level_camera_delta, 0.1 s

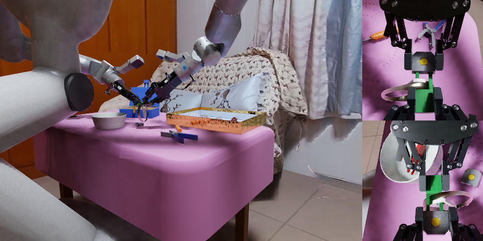R -110 80 855, -77 62 14, 49 43 76, 26. L -156 88 879, 64 42 -64, -48 -43 -77, 18. Camera 180, 0 17 98, 100 1 0

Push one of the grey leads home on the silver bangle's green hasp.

R492501504500500500474 L500500500500500500482
